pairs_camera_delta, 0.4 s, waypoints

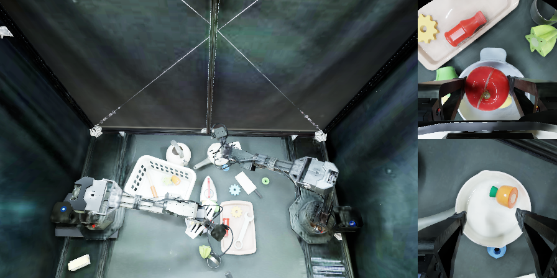R 51 62 1165, -22 -1 98, 92 -34 21, 60. L -13 348 1002, 22 49 84, -58 76 -29, 49. Camera 1137, 2 -45 -89

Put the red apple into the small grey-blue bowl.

R: position x=+0 y=+0 z=+0 rotation rx=+0.1 ry=-0.1 rz=+0.0 | L: position x=-2 y=+12 z=+22 rotation rx=-0.2 ry=+0.0 rz=+0.2 grip=-10
